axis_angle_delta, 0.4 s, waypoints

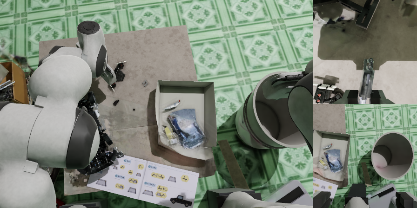R 317 -357 439, 1 -2 -100, 1 -100 2, 78. L 598 208 55, -9 10 -99, 80 60 -1, 13. Camera 150 -1 989, 29 -2 -96, -8 -100 0

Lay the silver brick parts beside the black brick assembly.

right position: 0.0 0.0 0.0
left position: 3.2 2.5 -1.0; rotation: 0.09 0.07 0.99 4.6; gripper: 1.0
